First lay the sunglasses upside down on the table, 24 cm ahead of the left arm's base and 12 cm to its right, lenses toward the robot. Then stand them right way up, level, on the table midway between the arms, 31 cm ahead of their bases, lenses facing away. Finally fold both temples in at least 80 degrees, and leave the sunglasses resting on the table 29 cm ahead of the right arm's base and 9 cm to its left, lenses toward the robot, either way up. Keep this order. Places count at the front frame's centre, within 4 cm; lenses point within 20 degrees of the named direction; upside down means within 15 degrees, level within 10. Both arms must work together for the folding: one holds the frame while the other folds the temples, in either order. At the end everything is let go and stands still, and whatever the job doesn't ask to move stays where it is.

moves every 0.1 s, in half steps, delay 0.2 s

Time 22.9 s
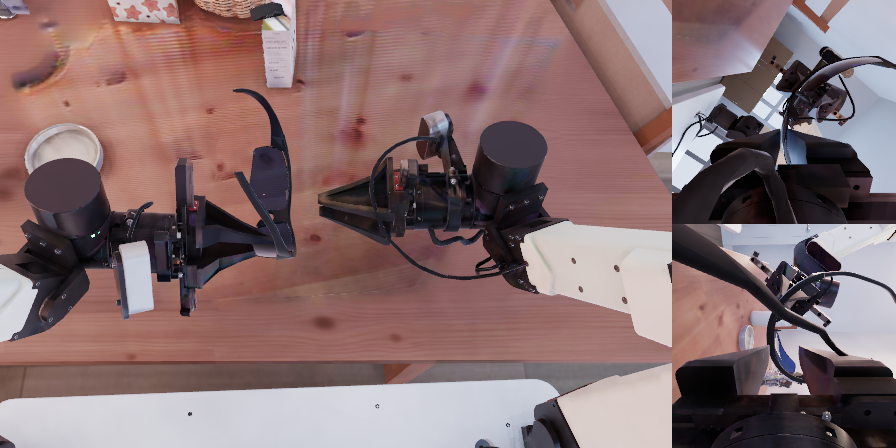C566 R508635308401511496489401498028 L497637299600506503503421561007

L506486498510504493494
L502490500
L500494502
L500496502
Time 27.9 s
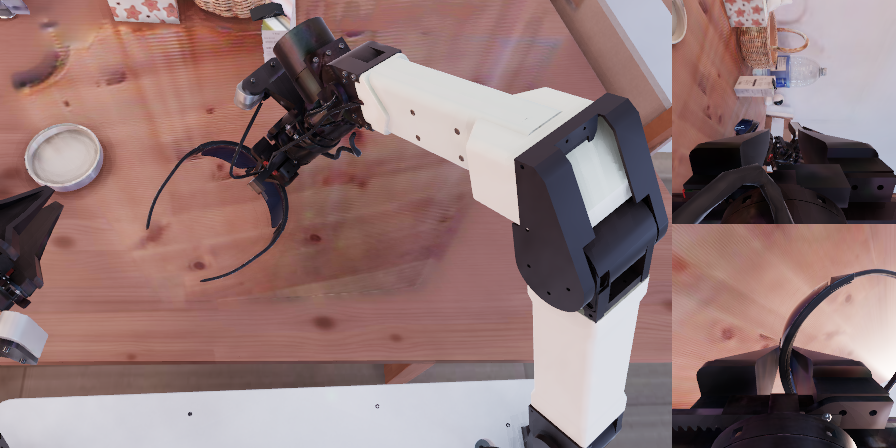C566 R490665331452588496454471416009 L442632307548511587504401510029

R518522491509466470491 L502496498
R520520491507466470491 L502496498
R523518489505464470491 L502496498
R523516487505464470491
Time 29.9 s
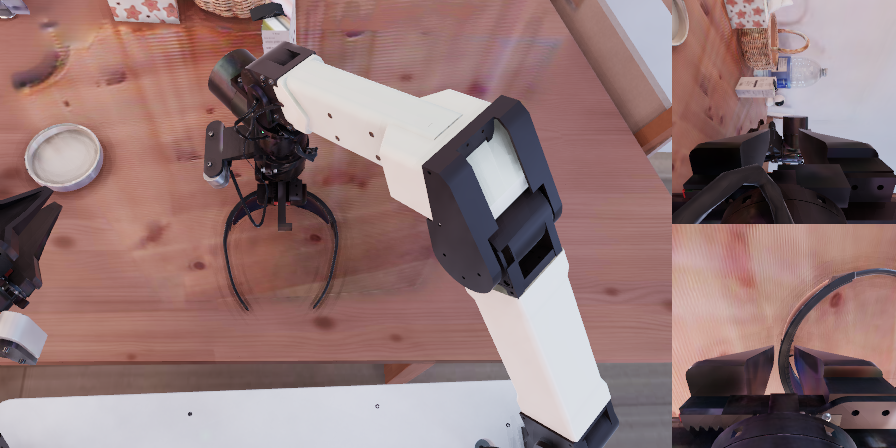C566 R498676329502600498506498400019 L442632307547511587505401510029

R500468498498500500506
R500470498
R502472496
R502474498
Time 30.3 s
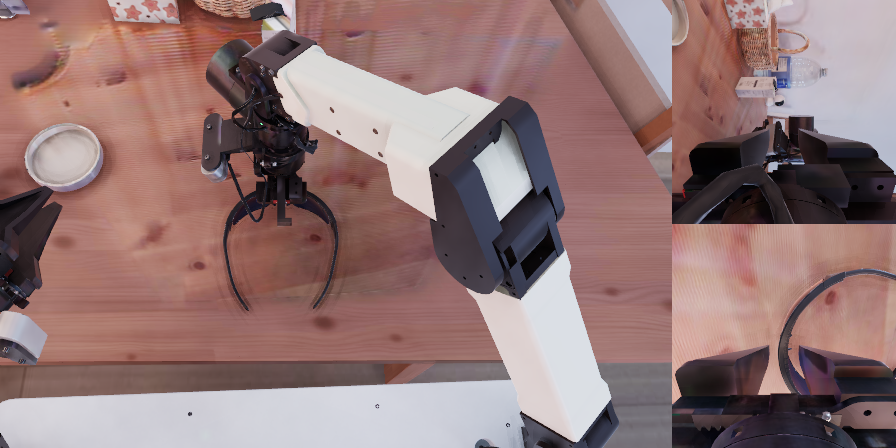C566 R498672329502600498506498400029 L442632307547511587505401510029

R502476498
R502480498
R502478498
R502478500
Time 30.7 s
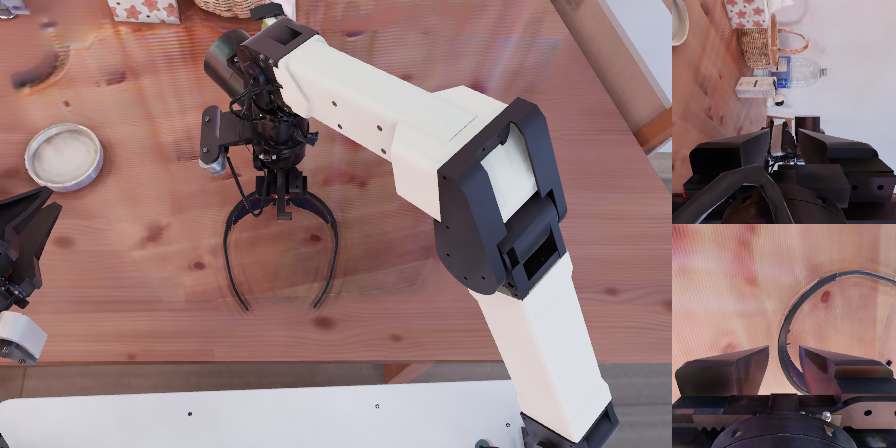C566 R498668329503600497506497400029 L442632307547511587505401510029

R502480500
R502486500
R502492498
R500494498
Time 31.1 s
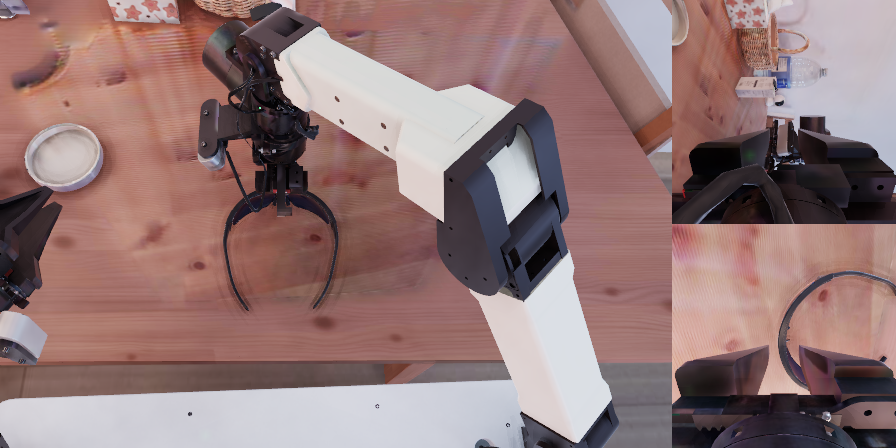C566 R498666329503600497506497400029 L442632307547511587505401510029

R500494500
R502496500
R500496498
hold
hold
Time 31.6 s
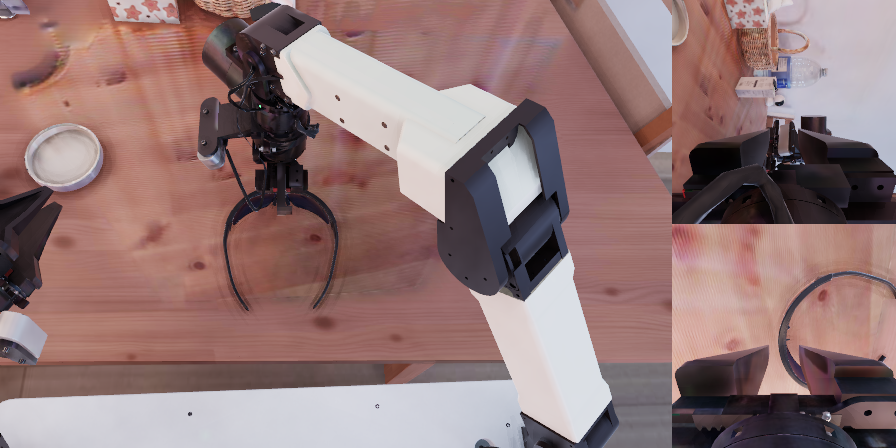C566 R498665329503600497506497400029 L442632307547511587505401510029

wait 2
R498526502
R494554504
R492560506
R494550506
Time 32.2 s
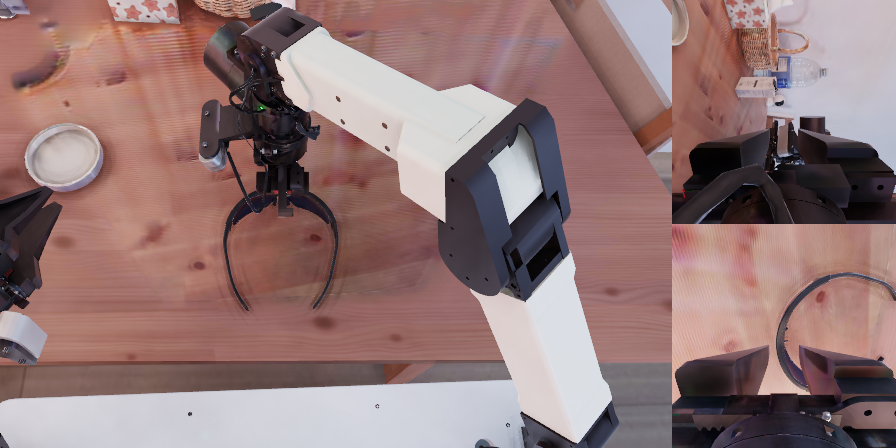C566 R499667329503600496506496400029 L442632307547511587505401510029

R494532504502498502490
R496524502502498500490
R496516502500500500475
R498510500500500500479
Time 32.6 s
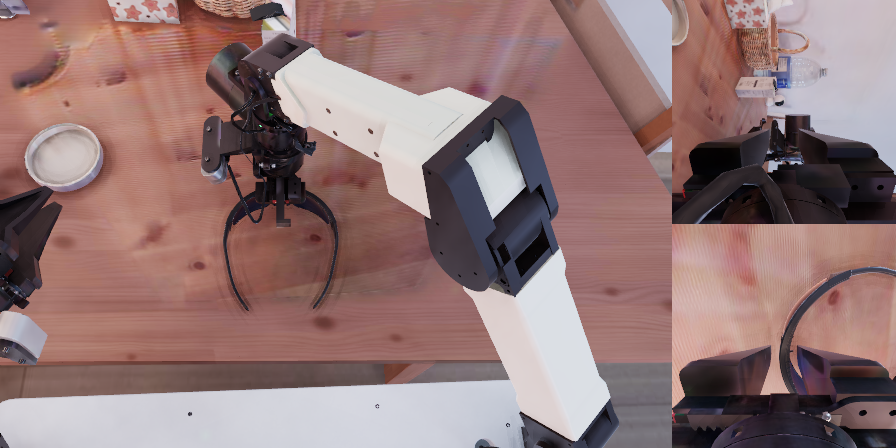C566 R498675330502600497507497400023 L442632307547511587505401510029

R498506500500500500492
R498506500500500500492
R500506500500500500492
R498488502500504502493
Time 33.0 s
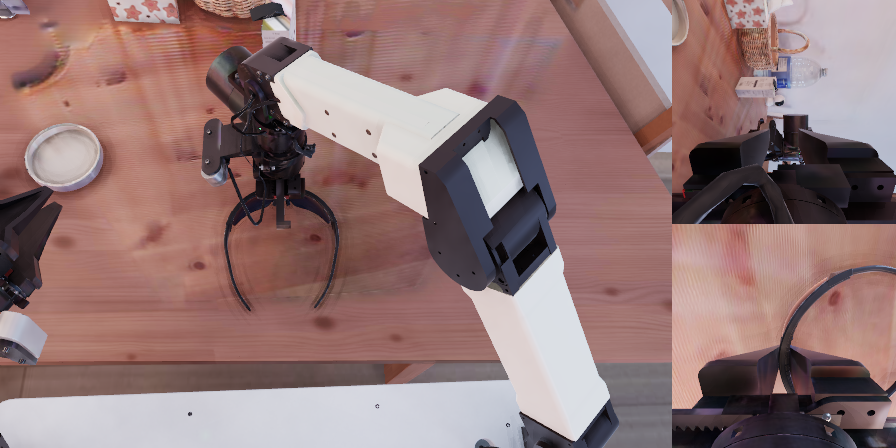C566 R498676329502600497507497400007 L442632307547511587505401510029

R496470502500508506493
R490468503497518512493
R486474507497526518493
R484486507495532522493
R480490509495534526493
R479488511493536528493
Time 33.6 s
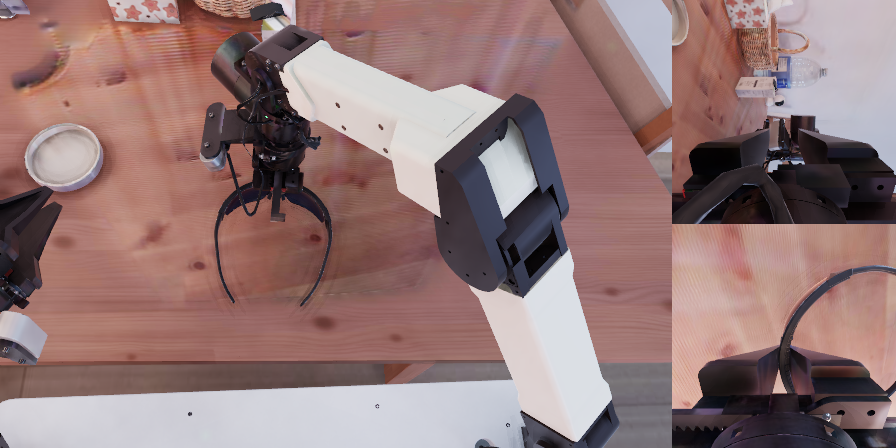C566 R496672330494600495496495400007 L442632307547511587505401510029

R479486511493536528493
R480484509491536530493
R480484509491534530493
R480480509491534530493
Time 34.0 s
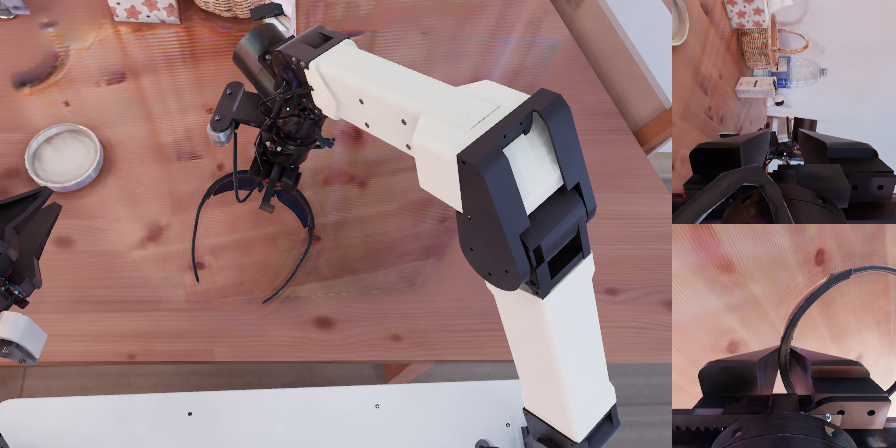C566 R493671331479598493478489403007 L442632307547511587505401510029

R481478511489534529493
R482476509486532531493
R484476509486530531493
R486472507486530531493
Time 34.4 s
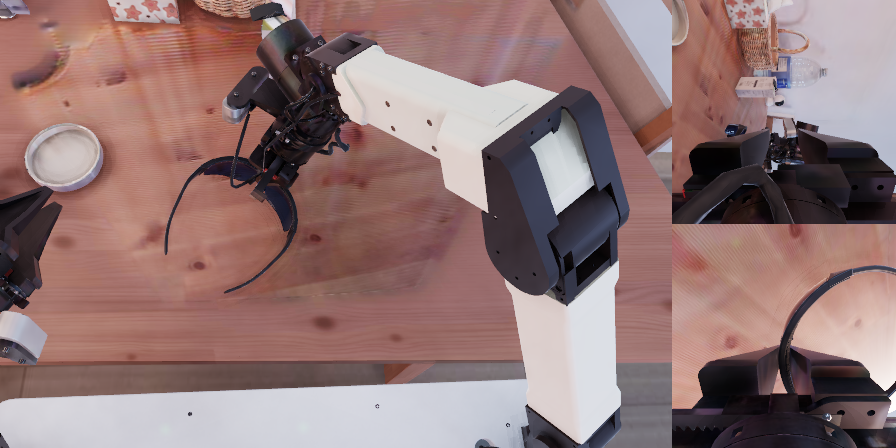C566 R490669331459591493460474412007 L442632307547511587505401510029

R486470507484530531493
R488468505484528531493
R488466503484526533493
R490464501482524533493 L525494517502512498470
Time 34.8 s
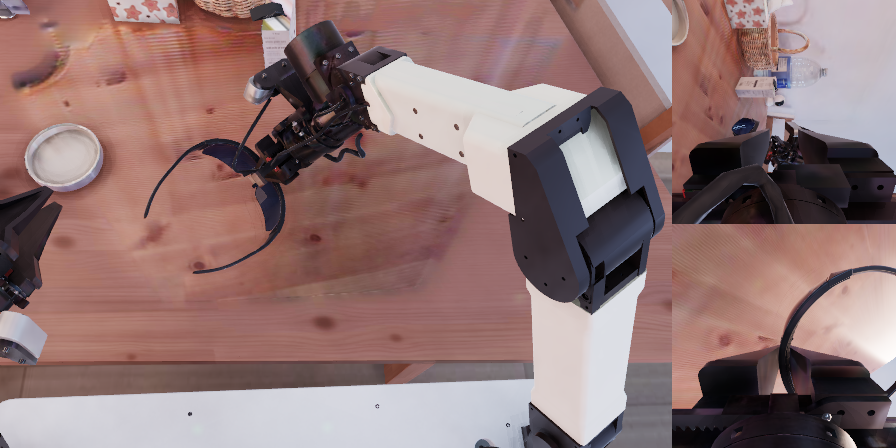C566 R489665331442581493450457425007 L442632307547511587505401510029

R492464504482522531493 L550486533502526498470
R494472504489516521493 L543480528506520498485
R498472502489514521493 L545474526508522496500
R500468496485516525493 L554476533506528496500
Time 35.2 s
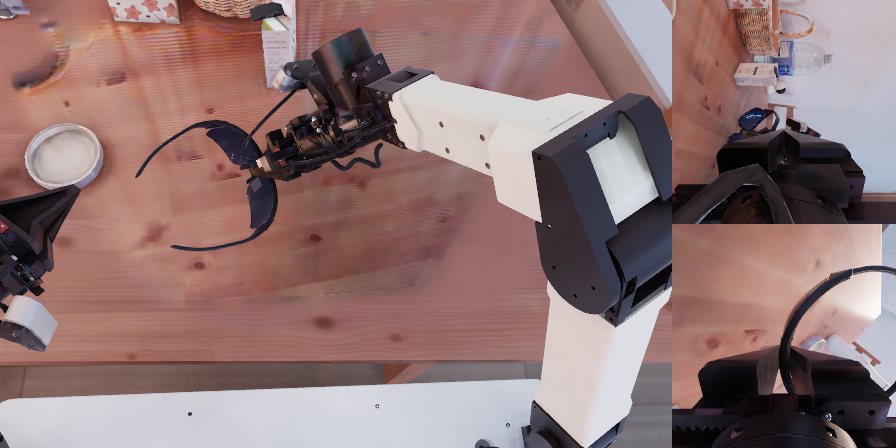C566 R488661330427568493448440439007 L448632311556512582505401511000

R500472500489514521493 L543478526504522496500
R498468498489512523493 L545476526506524496500
R502464494485514527493 L554480533504528496500
R502468496487510521493 L545484524504522496500
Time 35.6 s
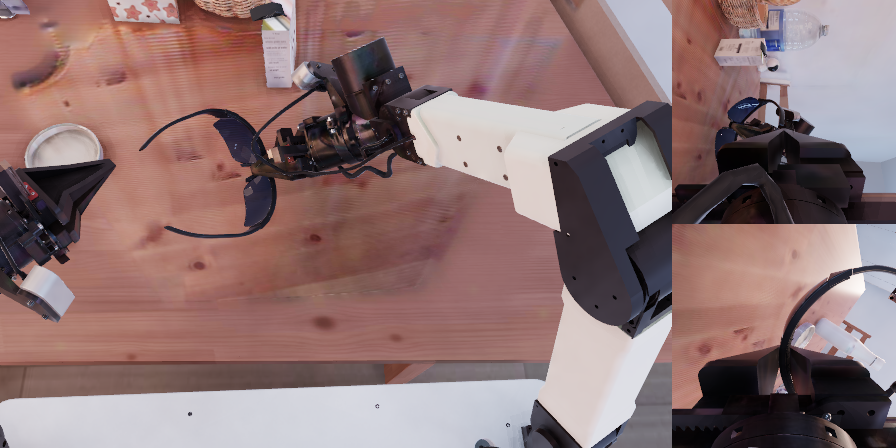C566 R488658329420559494451429449007 L455629316567510574505400508000

R502466494487510523493 L545482524504524496500
R507464486483512527493 L555482531502530496500
R506468492487510521493 L545486524502524496500
R506464490487508521493 L547488522502524496500
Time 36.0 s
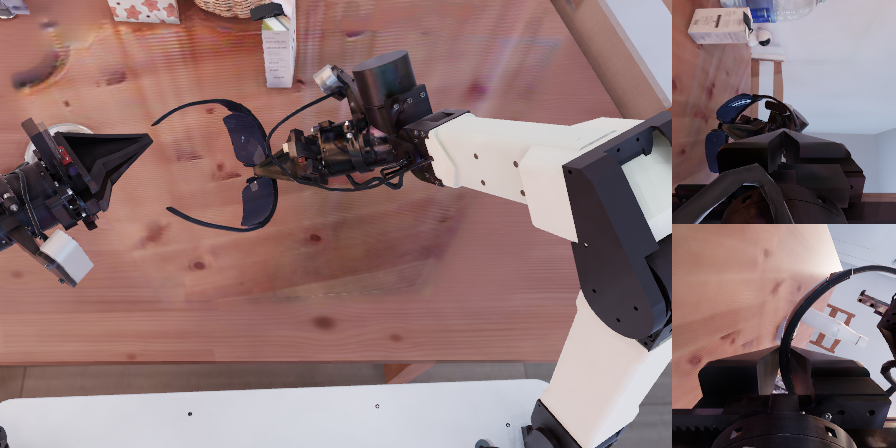C566 R489654326411546494459416463007 L466625323580507560504400505000

R511462481483508525493 L555486529502528496500
R509468484487506521493 L543490524500522498500
R511466483487504521493 L543490522500522498500
R515466479485506521493 L547492524500524498500
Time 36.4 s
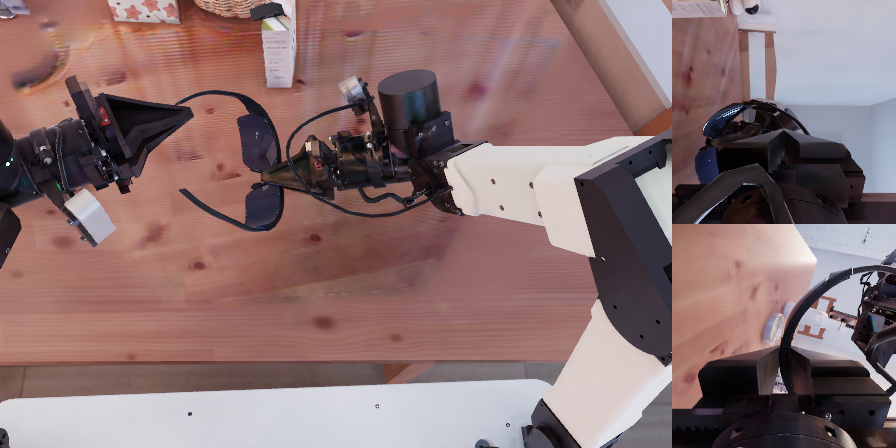C566 R492649322406533494469408477007 L475622328589504545503400502000

R515466479485504521493 L543496522498524498500
R506472490493504516493 L525500511498514500500
R506476490495502512493 L522502509498512500500
R509478486494502510493 L523502513498512500500
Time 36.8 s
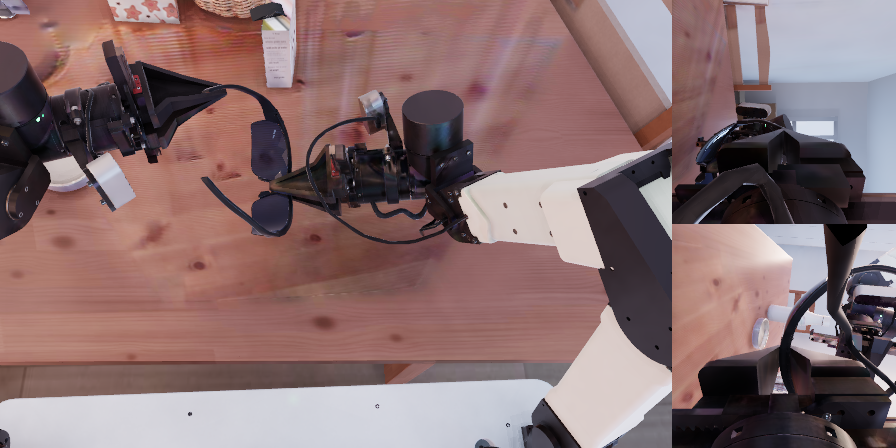C566 R494645317403521494479403488007 L483619333595502532502400500000

R511480487494502510493 L521504513496512500500
R508480490496502510493 L518504509496510500500
R506482494498502510493 L516506507496508500500
R506482494500502508493 L516506507496508500500
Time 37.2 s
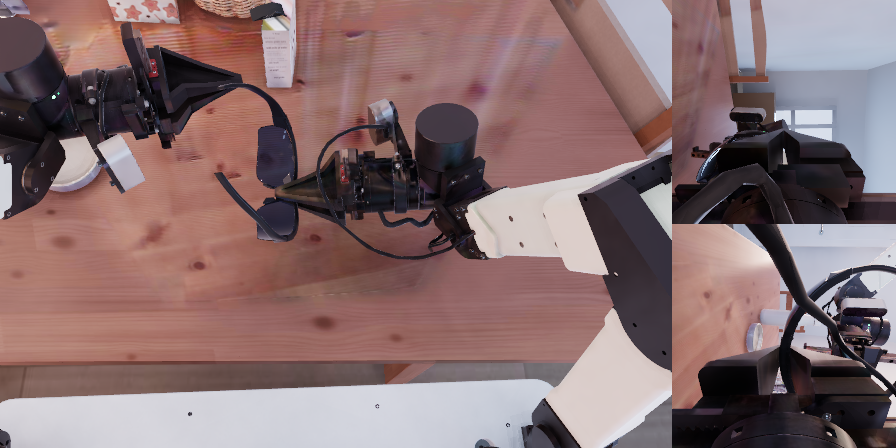C566 R496643314401516493484401495007 L487618335597501525501400500000

R506484494500502508493 L514506509496508500500
R506486492498502506493 L514506509496508500500
R504486494500502506493 L512508507496506500500
R502488500 L508510502
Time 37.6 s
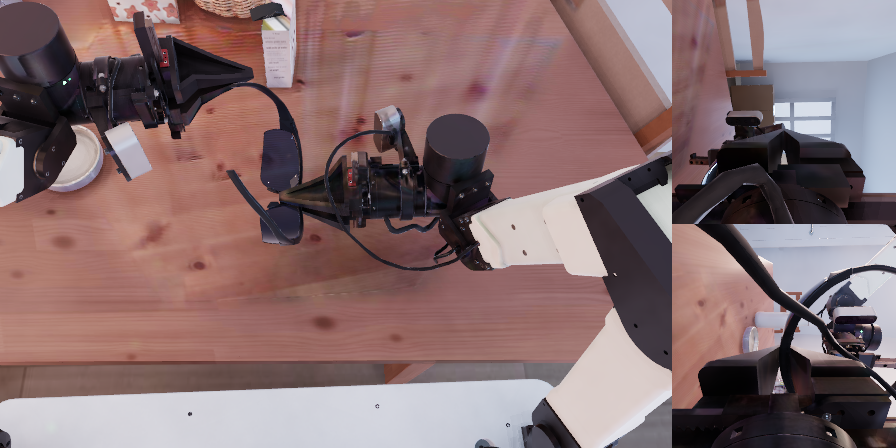C566 R497642312401512493488401499007 L490617337598500520501400499000

R502490504 L504510502
R502492504 L502508502
R500492504 L502508502
R500494504 L502510500
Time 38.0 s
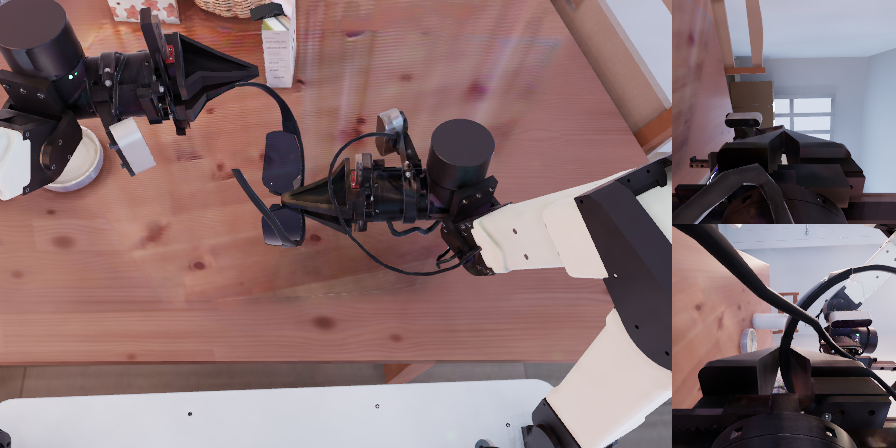C566 R498641311401510493490401500007 L491617337598500518500400499000

R500494504 L502510500
R500496502 L500508500
L500506500
hold
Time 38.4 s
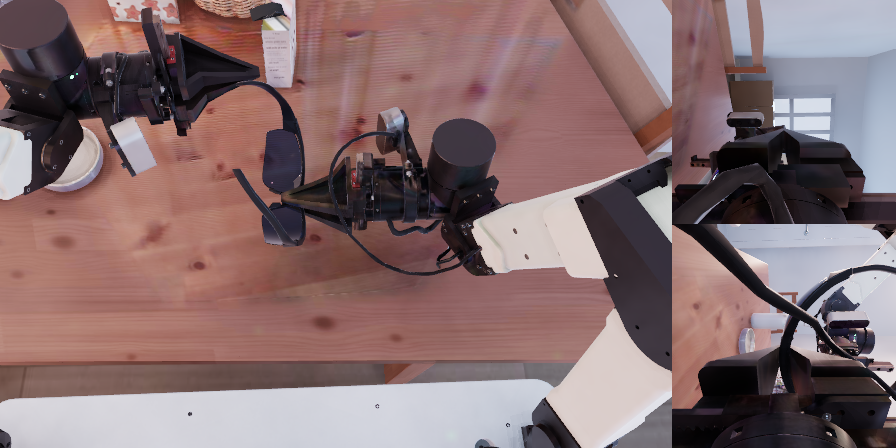C566 R498640311401510493490400499007 L491617337598500518500400500000

hold
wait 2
L526494491
L551488483
L542488466
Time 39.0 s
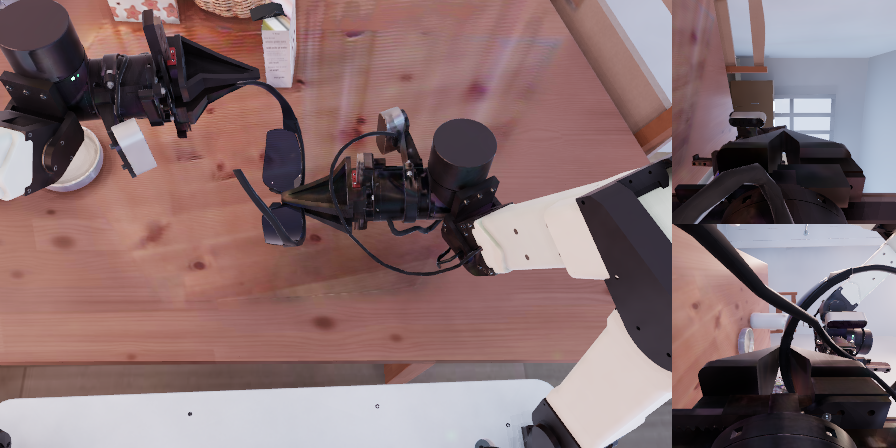C566 R498640311401509493491400499007 L492618337598501518501400501000

L518486455
L503496444
L501508440
L503522448
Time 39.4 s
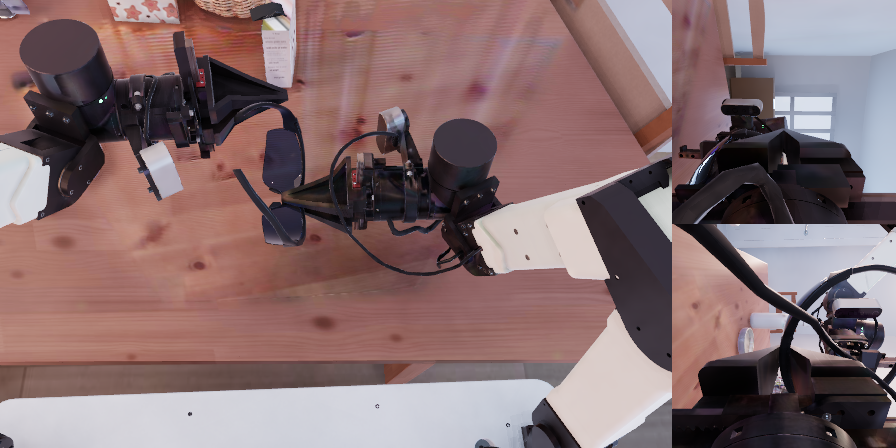C566 R498640311401509493491400498007 L498618329598501518501400502000

L506530454
L508530468
L509526480
L506520492
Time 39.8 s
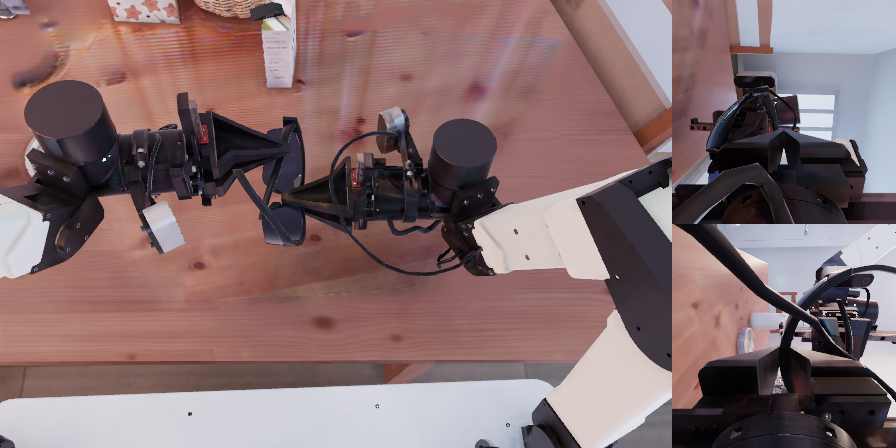C566 R498640311401509493491400498007 L499624318598502517502400503000

L504518496
L496502494
L489494489
L478484467
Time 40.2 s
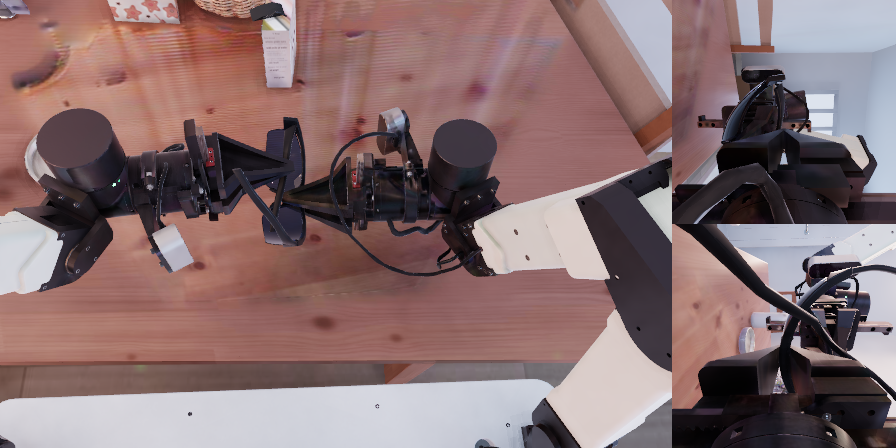C566 R498640311401510494490400499007 L500628316598501518501400500000

L469476446
L474478453
L485484449
L491486435
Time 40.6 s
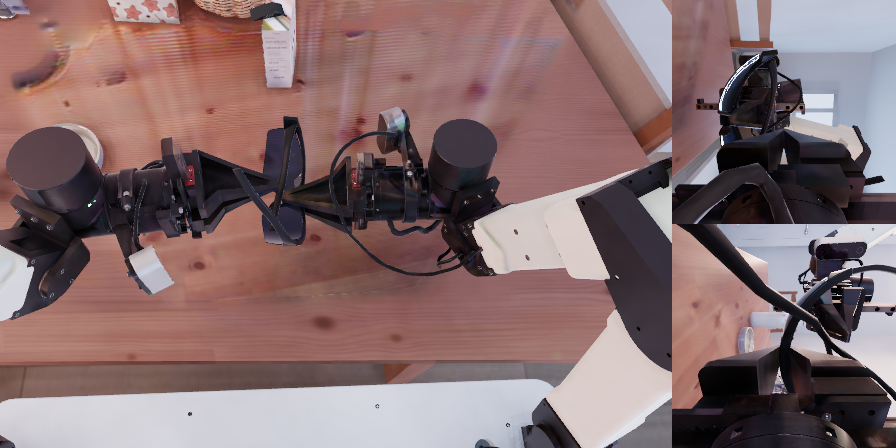C566 R498640311401509494491400498007 L496625309598501518501400501000

L495484434
L509480442
L523472445
L516480467
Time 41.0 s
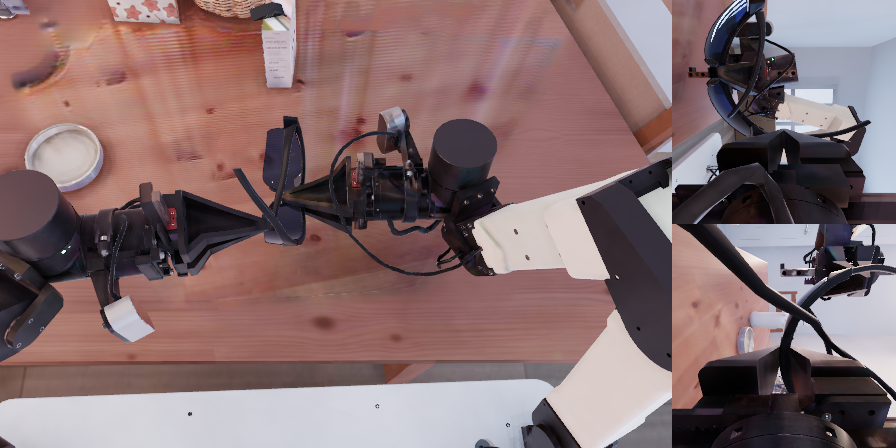C566 R498640311401509494491400498007 L495623298599501517501400500000

L514484505
L519480527
L510482547
L497494560
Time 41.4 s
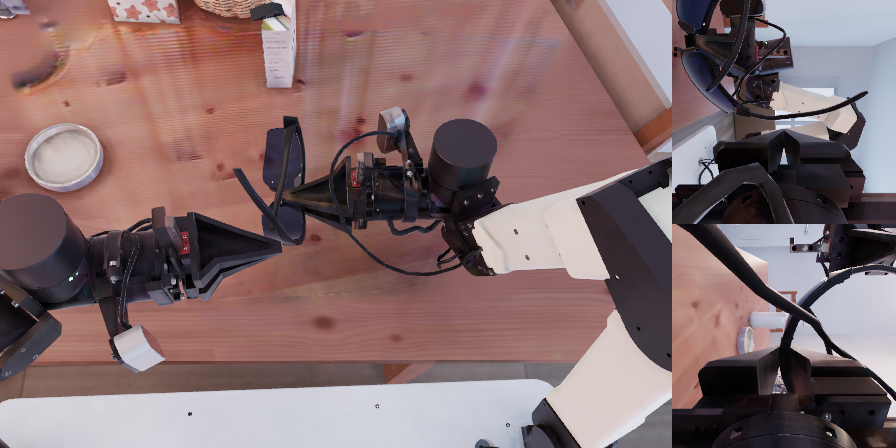C566 R498640311401509494491400498007 L499619293598502517501400501000

L495510560
L500512548
L500508532
L501506522506502496500
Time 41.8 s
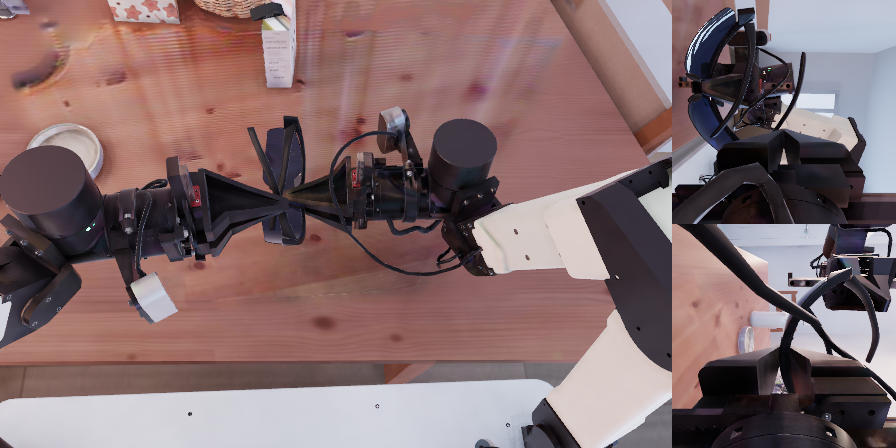C566 R498640312401509494491400499007 L500620303598503519502400503000

L503510516
L503510514
L501506512
L500500508
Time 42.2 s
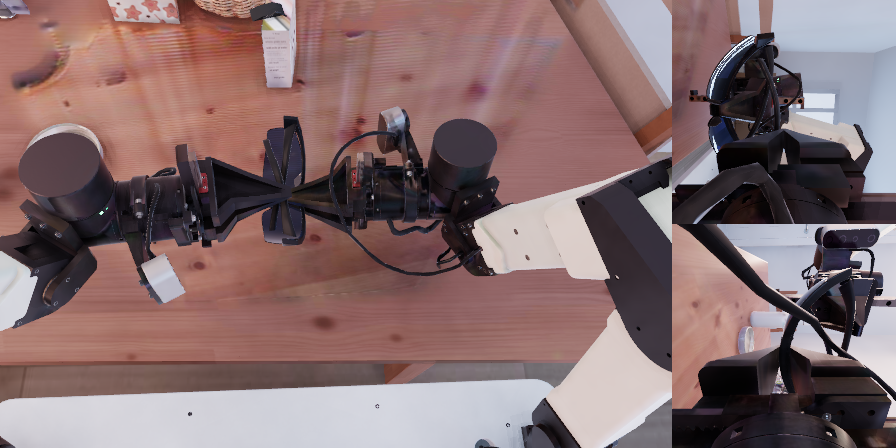C566 R498640312401509494491400499007 L500625308598502518502400503000

L502500506
L502502506
L502506506
L502506504
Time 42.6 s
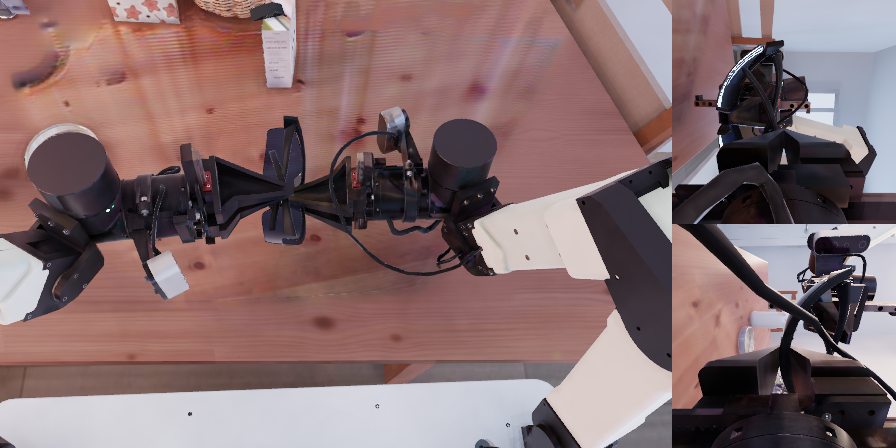C566 R498640312401509494491400499007 L501627310598502518501400502000

L502508504
L502506502
L500506502
L500506500
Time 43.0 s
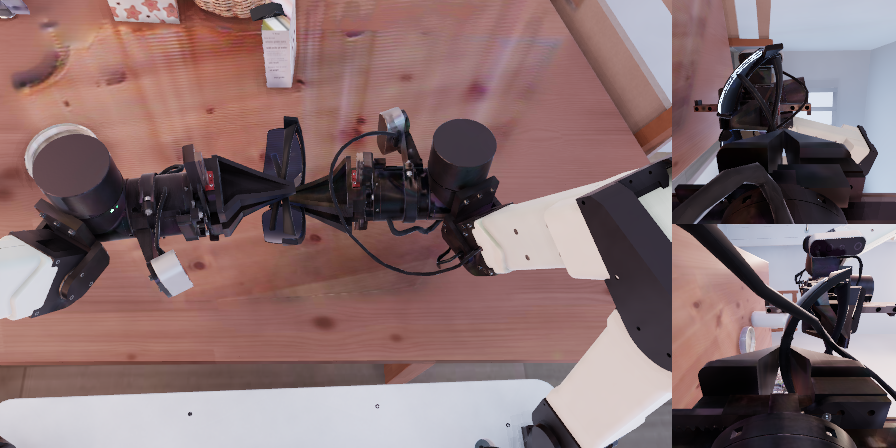C566 R498640312401510494490400499007 L501628310598500518500400500000

L500506500
L500506500
L500506500
L500506500
L500506500
L500506500
L500504500
L500504500
L500504500
L500504500
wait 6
R510498500500500500493 L470504497498498502500
R522498501498502498493 L440504491498496504500
R524500503496504496493 L438500489
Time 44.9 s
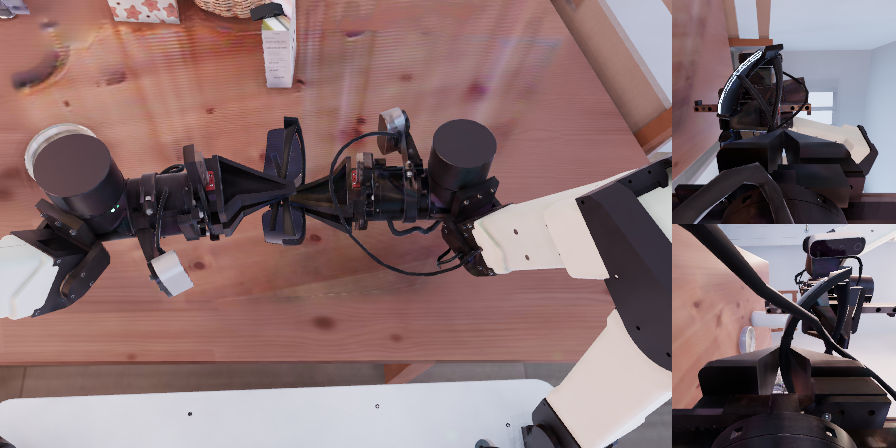C566 R498640312401510494490400499007 L501628311598500518500400500000

R528516505487510487493 L438482495506492508500
R532530506475516479493 L432472503507484514500
R524530505479514483493 L454478504507488510500
R526536505475518479493 L482484503508496504540
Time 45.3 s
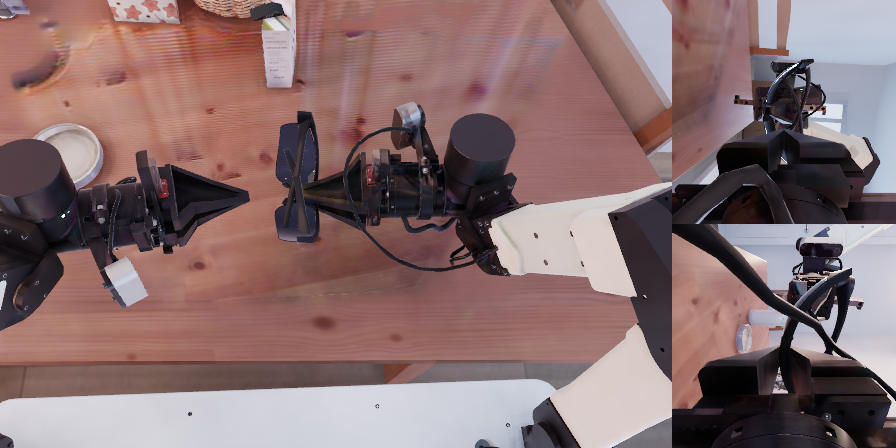C566 R501637312401510495490401497007 L489632310597508523506400507000

R532536508469524472493 L496476504512500499540
R538540508466528466493 L500470504514500495540
R540544506464528464493 L500468506514500495540
R540544504464528466493 L500468506514502495540
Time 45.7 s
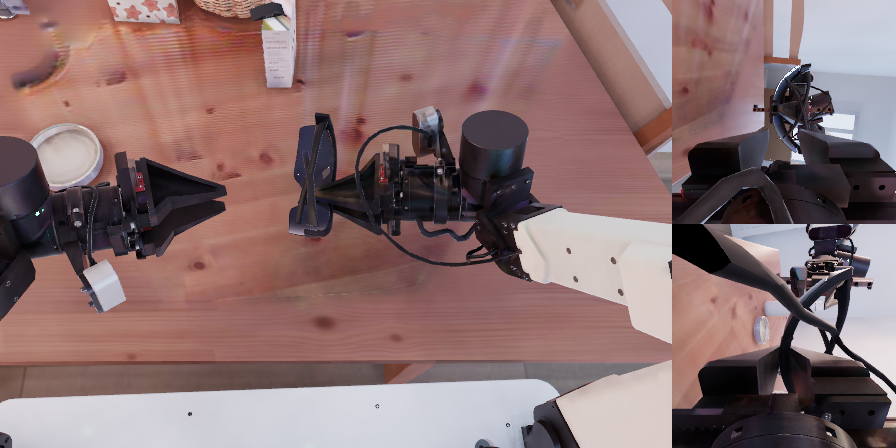C566 R506639312402522503479403511007 L484633309595515528513401510037

R542546502464528466493 L500468506512502495528
R542544502464526466493 L502476502510502497511
R542542500464526466493 L502486500506502496500
R544544498464526464493 L502492500
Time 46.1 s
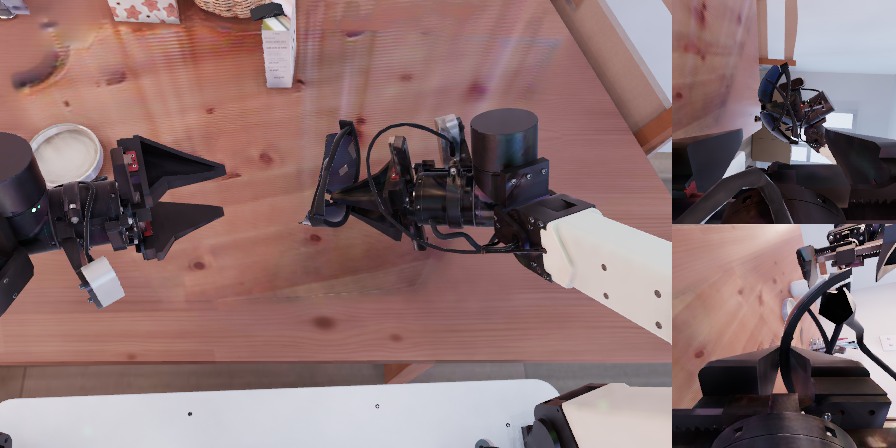C566 R512642314409540512466411531007 L483630310595513529512401507085

R546544496464528464493 L500496500
R546544494464528464493
R546542494464528466493
R548542492464528466493
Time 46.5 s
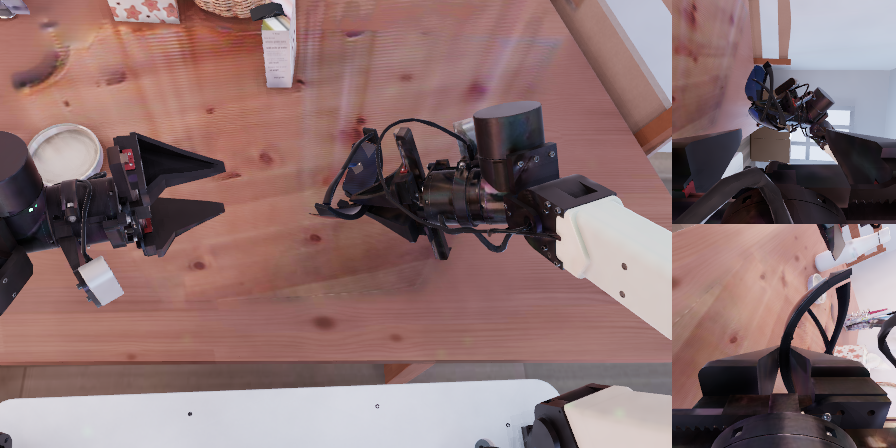C566 R517646315420557517457425550007 L484629310595511528511401504086

R551544491464528464493
R551544489462528464493
R551544489462528464493
R551542487464528464493
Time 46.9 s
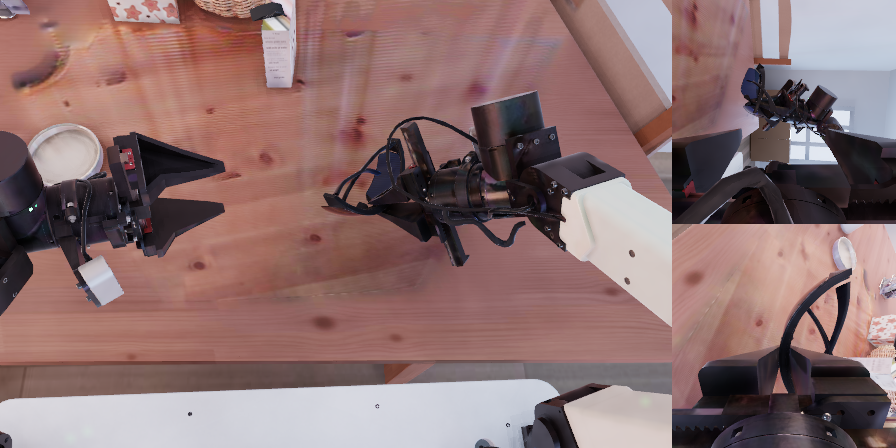C566 R522649316431571518454439565007 L484629310595511528510401504086

R553542485464528464493
R553540483462526464493
R553540481462526464493
R555540479464528464493
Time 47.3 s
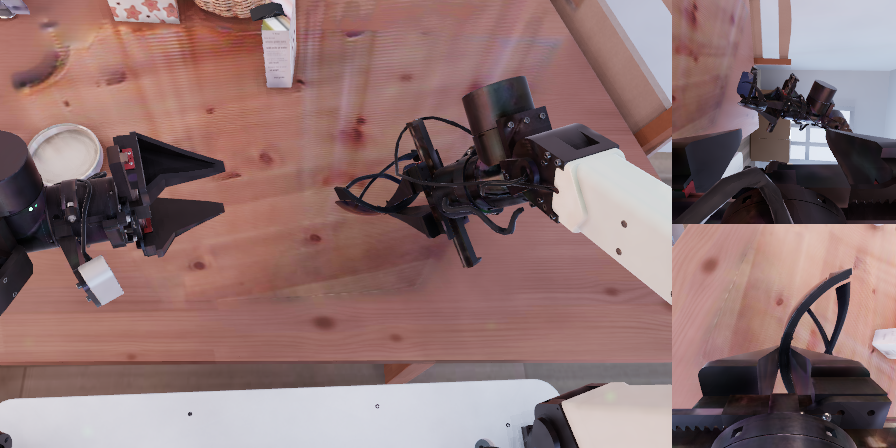C566 R529654318448585513457461581007 L483629310595511528510401504086

R555540479464528464493
R557538479462528462493
R557536477462526462493
R559534475462526462493
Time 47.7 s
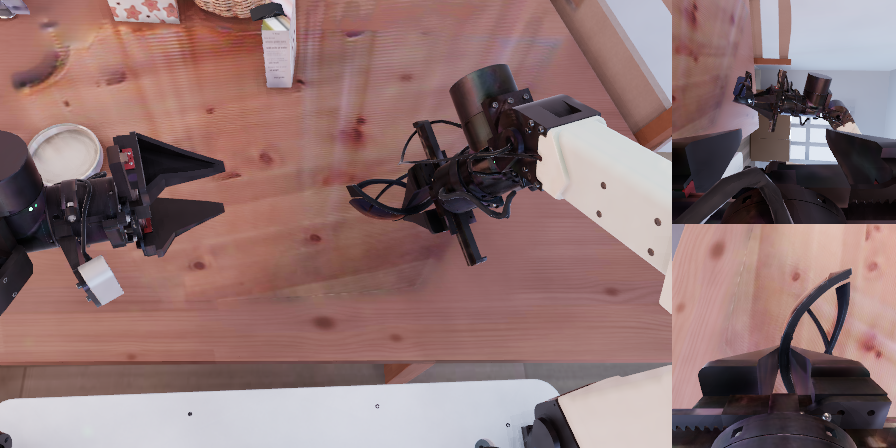C566 R534659318462592506463480591007 L483629310595511528510401504086

R559534473462526462493
R559532473462526462493
R560530471462526462493
R556530471466524464493
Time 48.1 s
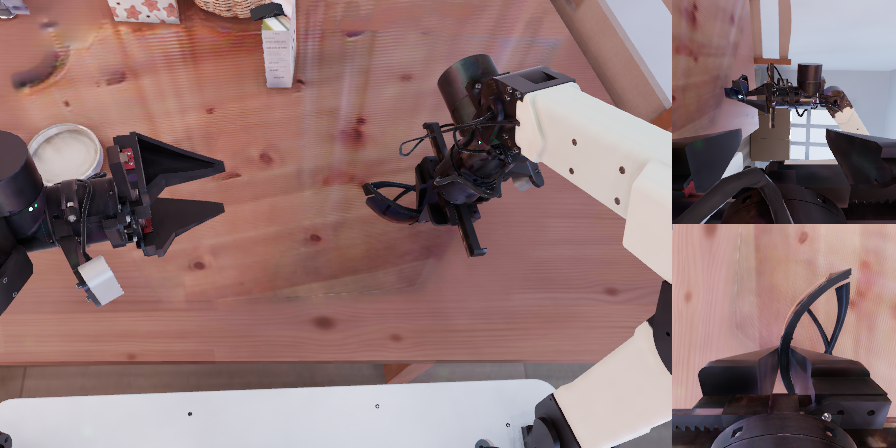C566 R540664320478597494475500597007 L483629310595511528510401504086

R550532468468520468493
R540530468475512475493
R534528468481508481493
R528524469485504485493
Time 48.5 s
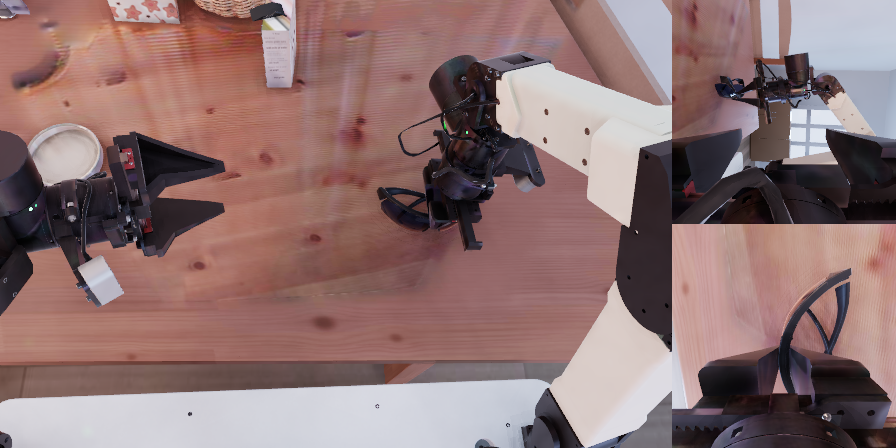C566 R546671320491598482491518598007 L483629310595511528510401504086

R525522471485502487493
R525512471487502487514
R525506471487502487513
R526504469487502487509
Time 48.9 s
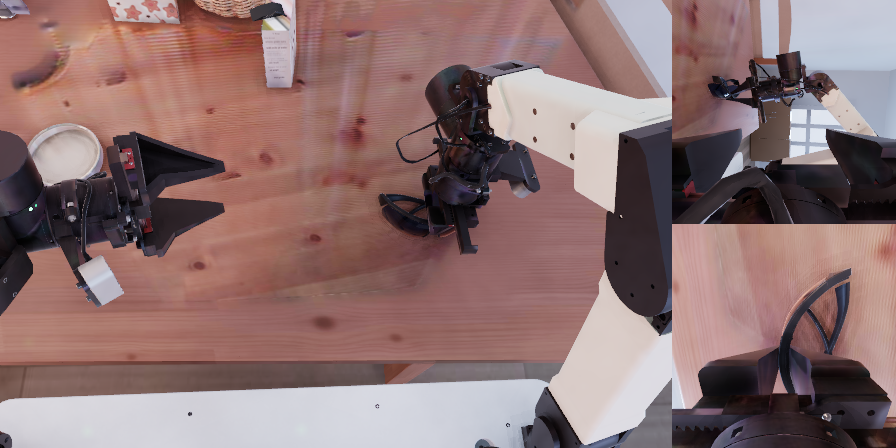C566 R546675320493598480493519598009 L483629310595511528510401504086

R526502469487502487500
R526502469485502487500
R525502471485502487500
R519484479489502489510
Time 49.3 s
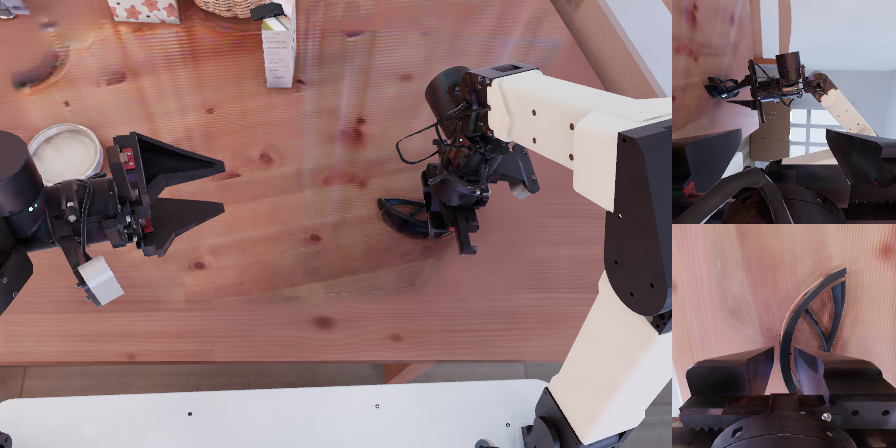C566 R547675320493598480493520598019 L483629310595511528510401504086

R510464495494502494510
R506450502496500496505
R506448500
R506460494
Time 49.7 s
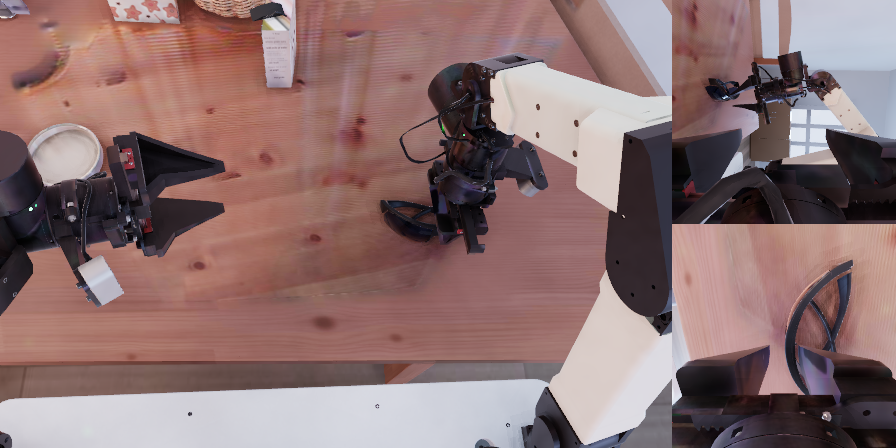C566 R549671319497597476494524597028 L483629310595511528510401504086

R506466492496500498540
R506470494496500498540
R504472496496500498540
R504478494496498498525
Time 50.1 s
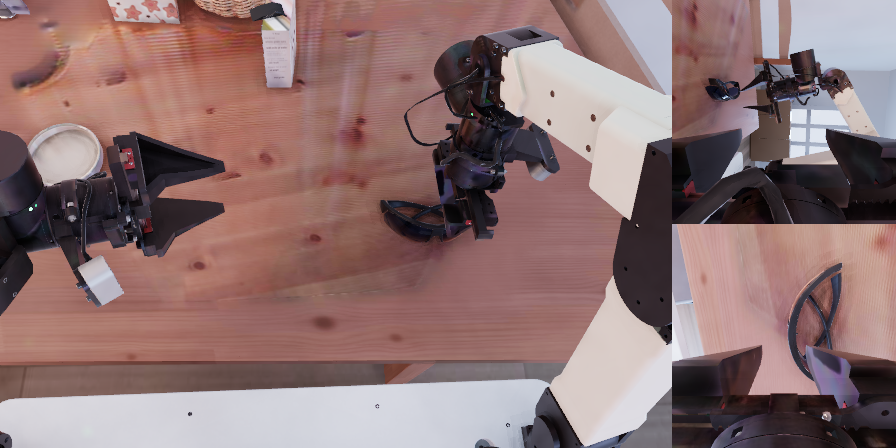C566 R549664320498597476495524597052 L483629310595511528510401504086

R504480492496498500512
R504482494
R504482494
R502482494
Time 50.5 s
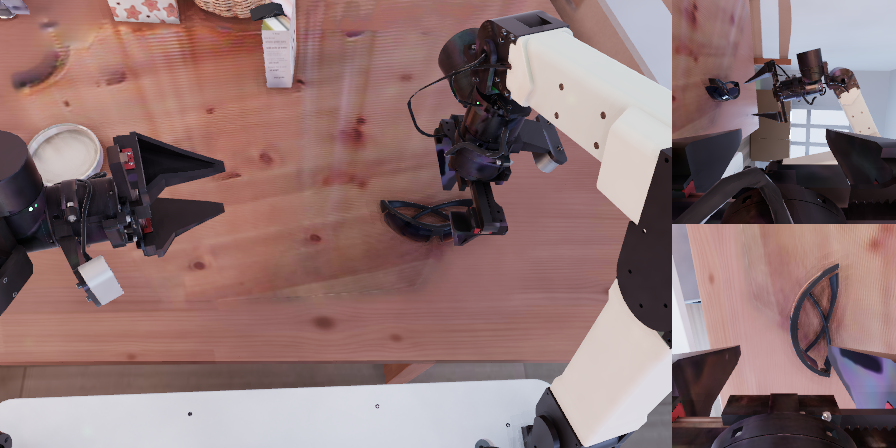C566 R549660320498597475495525597086 L483629310595511528510401504086

R502484494
R502492494
R502496494
R502496494
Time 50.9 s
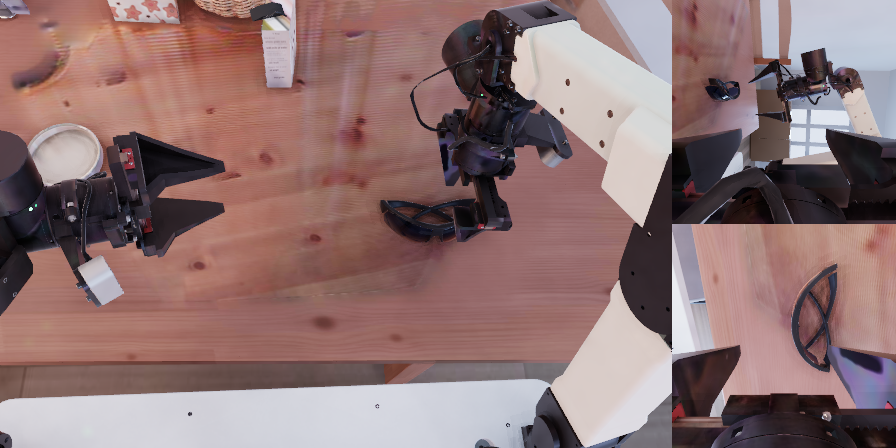C566 R549658320498597475496525597086 L483629310595511528510401504086

R502496494
R502496494
R502498496
hold
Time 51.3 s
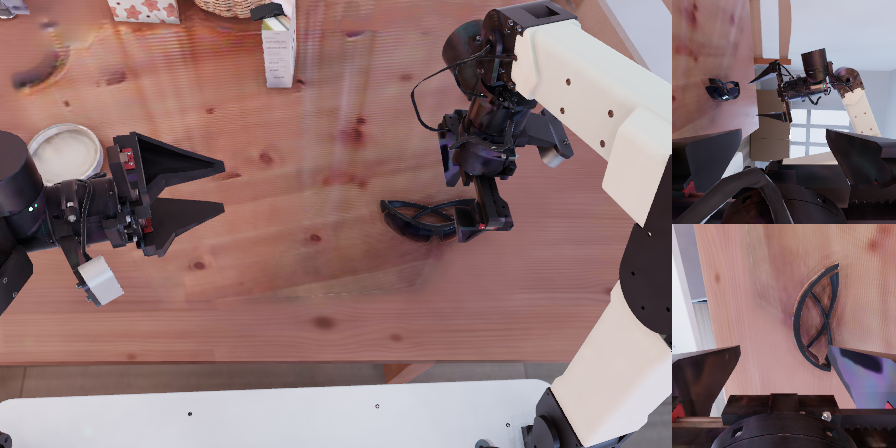C566 R549657319498597475496525597086 L483629310595511528510401504086

hold
hold
hold
hold
